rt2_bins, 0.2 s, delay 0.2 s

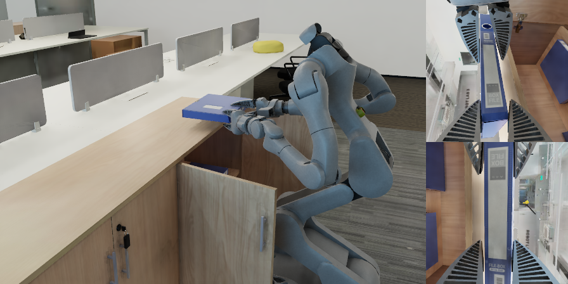R 405 -253 476, 99 0 -16, 16 1 99, 51. L 401 -121 476, 72 -68 -15, -11 10 -99, 47. Camera -249 1665 1056, 35 -87 -34, -93 -37 0

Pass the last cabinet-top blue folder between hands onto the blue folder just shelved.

0 128 128 128 128 129 128 255 128 128 128 128 128 128 246
